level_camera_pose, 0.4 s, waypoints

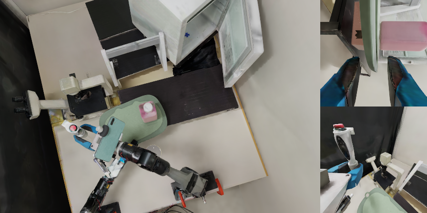R -319 1047 114, -88 27 40, 42 1 91, 33. L -129 1316 89, 51 8 86, 3 -100 7, 42. Camera 1534, 0 98 20, 100 0 0
R420762279412527540542501591033 L468829272551508586503400507042

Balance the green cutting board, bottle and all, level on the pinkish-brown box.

R421763280413527542543500590023 L466828261554509583505400507049
